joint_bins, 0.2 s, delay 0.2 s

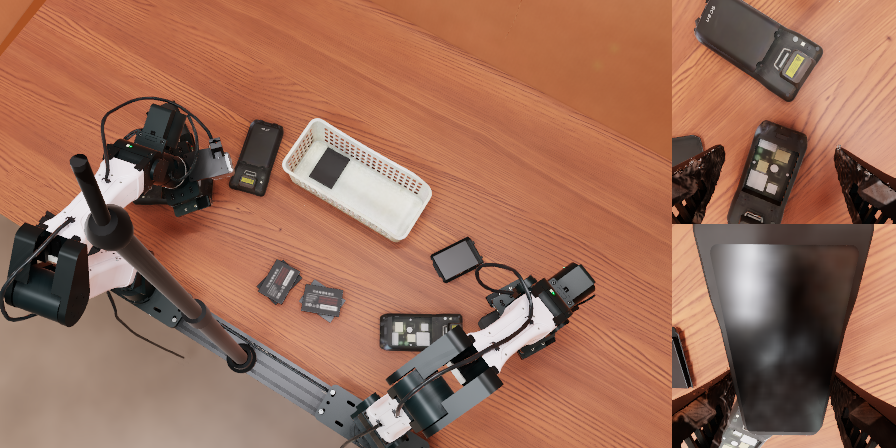R joints -23 100 63 -48 -2 7, 294 -372 63, 9 -1 -100, -51 -86 -4, 70. L joints 11 65 33 -40 12 53, 223 256 75, 33 -16 -93, -67 -73 -11, 93. Camera -54 -205 1394, 24 15 -96, 52 -85 0

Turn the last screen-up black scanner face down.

132 99 99 150 108 138 131 125 112 119 140 146 104 247
